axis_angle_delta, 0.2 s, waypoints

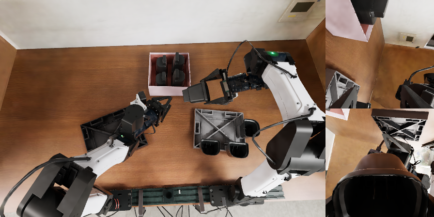R 344 -133 239, -1 91 -42, -97 -11 -22, 76. L 343 -4 162, 66 -70 -28, 26 -15 96, 45. Camera 66 22 794, 37 -1 -93, -4 -100 -1

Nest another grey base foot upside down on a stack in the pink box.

right position: -1.1 4.6 0.7; rotation: 0.48 0.85 -0.21 21.8; gripper: 6.9
left position: 0.1 6.0 1.5; rotation: -0.81 -0.18 0.56 15.7; gripper: 5.0
